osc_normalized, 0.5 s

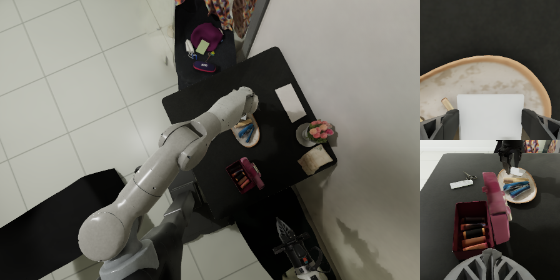R 455 -98 206, 0 87 -50, 100 0 0, 0. L 544 396 38, 11 4 -99, 63 77 10, 50. Camera 316 275 940, 4 6 -100, 91 -42 1

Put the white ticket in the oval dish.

[0.000, 0.000, 0.000, 0.000, 0.000, 0.000, 1.00, -0.002, -0.001, -0.048, -0.002, -0.009, 0.003, -0.57]
